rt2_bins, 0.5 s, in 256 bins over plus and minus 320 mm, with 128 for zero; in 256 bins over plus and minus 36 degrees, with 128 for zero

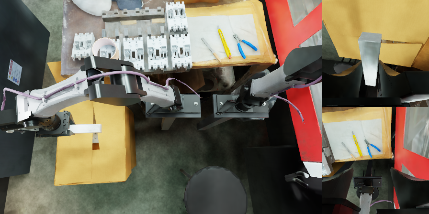R 274 -187 306, 46 0 -89, 0 -100 0, 87. L -107 532 51, -14 13 -98, 99 8 -13, 34. Camera -187 218 795, 22 -3 -98, -1 -100 3

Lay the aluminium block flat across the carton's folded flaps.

0 128 128 128 128 128 128 0 125 129 106 127 127 128 255
